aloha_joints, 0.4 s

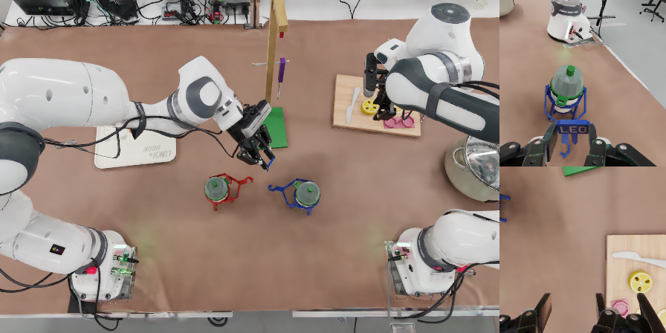R joints 0 -25 22 -143 10 121 -65, 384 -355 266, 0 1 -100, 99 -15 0, 50. L joints -19 13 -34 -123 -57 129 103, 239 -21 218, -50 -59 -63, -85 49 22, 35. Camera -92 24 1045, 36 1 -93, 0 -100 -1
[-0.337, 0.226, -0.590, -2.150, -0.995, 2.244, 1.795, 0.41, 0.007, -0.429, 0.378, -2.496, 0.183, 2.106, -1.133, 0.59]

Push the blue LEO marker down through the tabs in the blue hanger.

[-0.422, 0.347, -0.632, -2.049, -0.976, 2.352, 1.927, 0.00, 0.007, -0.429, 0.378, -2.496, 0.183, 2.106, -1.133, 0.59]
